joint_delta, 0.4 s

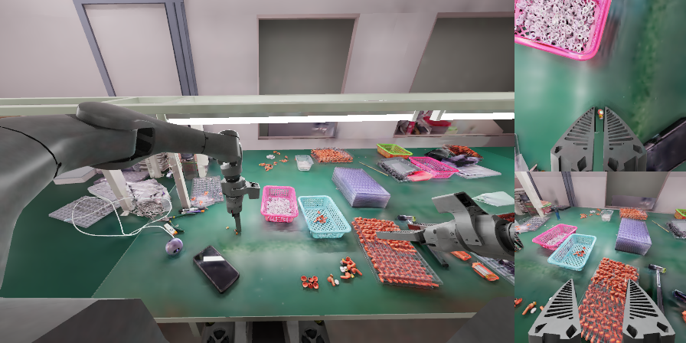R joints -129 -42 57 -137 51 -65 22, 166 -420 131, 71 18 -68, 25 -97 0, 118. L joints -9 23 113 -78 -44 56 -50, 302 109 16, 0 -2 -100, -98 -18 0, 19. Base. Camera -242 24 570, 88 0 -47, 0 -100 -1

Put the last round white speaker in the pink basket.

L502499499503499498500502 B500500500
